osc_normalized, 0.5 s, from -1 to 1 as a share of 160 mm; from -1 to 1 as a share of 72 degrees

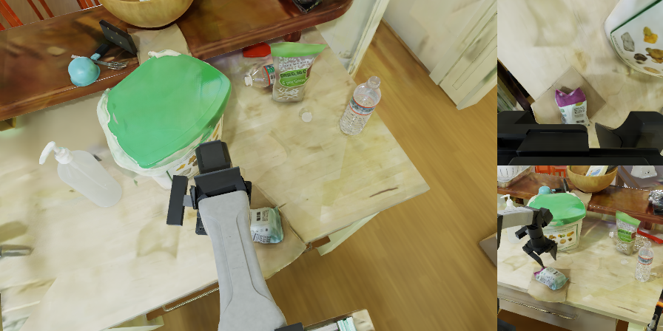R 353 -48 98, 18 -1 -98, 93 -33 18, 62. Camera 150 1 769, 42 -12 -90, -26 -97 0

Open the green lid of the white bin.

[0.283, 0.018, 0.173, 0.338, -0.255, -0.126, 1.00]
